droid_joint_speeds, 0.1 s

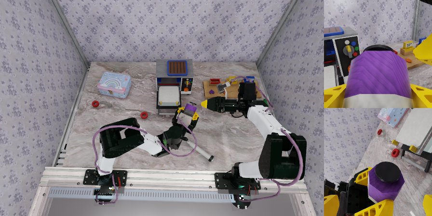R joints -1 79 50 -24 -71 5, 293 -156 199, 22 94 -27, 48 -34 -81, 83. L joints -68 112 45 68 -43 3, 277 -85 155, 90 -43 0, -43 -90 -4, 52. Camera -167 13 906, 53 4 -85, 3 -100 -2

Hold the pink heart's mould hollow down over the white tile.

[0.00, 0.00, 0.00, 0.00, 0.00, 0.00, 0.10, 0.00, 0.00, 0.00, 0.00, 0.02, 0.00, 0.57]
